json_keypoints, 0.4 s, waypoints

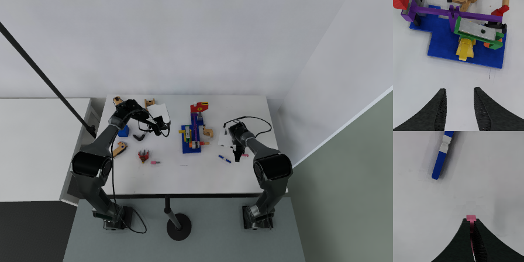R 285 -262 55, -4 -21 -98, 98 -21 0, 8. L 374 104 173, 19 -49 -85, -95 -30 -3, 30. Camera -120 -36 980, 50 -1 -87, 0 -100 1
{"right": {"points": [289.8, -236.9, 172.5, 271.6, -258.7, 55.1, 298.6, -264.4, 55.2]}, "left": {"points": [351.5, 163.5, 274.5, 350.2, 96.6, 171.8, 397.6, 111.6, 173.5]}}

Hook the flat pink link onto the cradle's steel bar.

{"right": {"points": [293.6, -168.7, 197.4, 295.9, -201.0, 81.4, 314.9, -194.6, 81.8]}, "left": {"points": [351.3, 163.6, 274.6, 350.0, 96.6, 171.9, 397.7, 111.6, 173.7]}}
